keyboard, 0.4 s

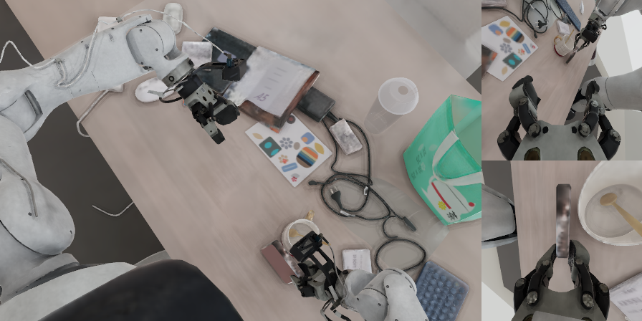R 133 982 20, -58 79 18, 73 40 56, 21. L -31 830 332, 63 47 -61, -21 -66 -72, 94. Camera 1035, 0 95 30, 100 0 0

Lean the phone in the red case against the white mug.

R> d3 f4 w3 x21
